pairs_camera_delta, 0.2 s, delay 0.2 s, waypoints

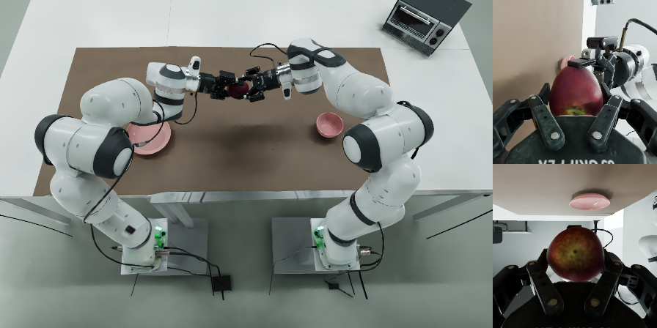R -34 -296 1143, -94 19 26, 8 92 -39, 74. L -28 -296 1145, 93 6 37, 37 -39 -85, 74. Camera 1156, 2 -39 -92

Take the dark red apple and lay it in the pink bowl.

R: position x=-1 y=+1 z=+0 rotation rx=+0.2 ry=+0.2 rz=-0.3 grip=-41 | L: position x=+2 y=+2 z=-2 rotation rx=-0.3 ry=-0.1 rz=+0.1 grip=+14
